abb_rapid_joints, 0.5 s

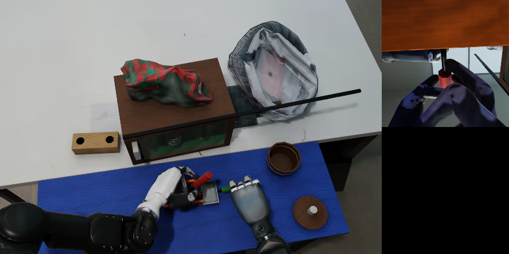R joints -2 -6 17 -13 -100 2 4, 429 -114 29, 50 51 -70, 62 36 70, 15, tips -74 91 151, -80 131 160, -83 101 130, -110 121 131, -97 103 84. L joints -73 34 -106 -19 -67 10 62, 423 -13 100, 4 -99 -11, 100 3 5, 16, tips 65 100 153, 69 141 158, 74 111 130, 101 133 132, 88 112 84. Camera 140 38 957, 46 -5 -89, -11 -99 0
T_ROB_R: MoveAbsJ [-1.9,-6.2,17.1,-12.6,-99.6,2.4,4.3], vmax, fine, tool0;
T_ROB_R: g_MoveTo 15.1;
T_ROB_R: Set_thumb [-74.0,91.4,150.5];
T_ROB_R: Set_index [-79.9,131.3,159.6];
T_ROB_R: Set_middle [-82.8,101.3,129.7];
T_ROB_R: Set_ring [-110.3,120.9,130.8];
T_ROB_R: Set_little [-96.5,103.3,84.4];
T_ROB_L: MoveAbsJ [-73.4,34.2,-106.2,-18.6,-66.8,9.9,62.3], vmax, fine, tool0;
T_ROB_L: g_MoveTo 16.1;
T_ROB_L: Set_thumb [65.0,100.4,153.4];
T_ROB_L: Set_index [68.5,140.7,158.2];
T_ROB_L: Set_middle [73.8,110.8,130.0];
T_ROB_L: Set_ring [101.3,133.0,132.4];
T_ROB_L: Set_little [88.5,111.9,83.8];

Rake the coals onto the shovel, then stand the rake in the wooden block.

T_ROB_R: g_MoveTo 0.0;
T_ROB_R: Set_index [-79.8,131.0,159.5];
T_ROB_R: Set_middle [-82.8,101.3,129.6];
T_ROB_L: MoveAbsJ [-74.1,29.2,-104.8,-16.6,-69.3,11.8,64.6], vmax, fine, tool0;
T_ROB_L: g_MoveTo 0.0;
T_ROB_L: Set_thumb [65.0,100.2,153.5];
T_ROB_L: Set_index [68.5,140.8,158.3];
T_ROB_L: Set_middle [73.7,110.7,129.9];
